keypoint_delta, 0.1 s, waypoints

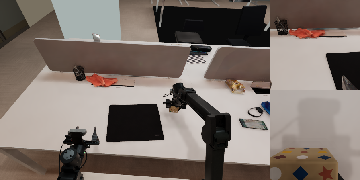R 283 764 593, 2 92 39, 100 -1 -4, 57. L -242 680 369, 3 8 100, 100 -1 -3, 87. Camera 847, 2 72 70, 100 -2 0

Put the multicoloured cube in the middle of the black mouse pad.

R443494483523499494439500511
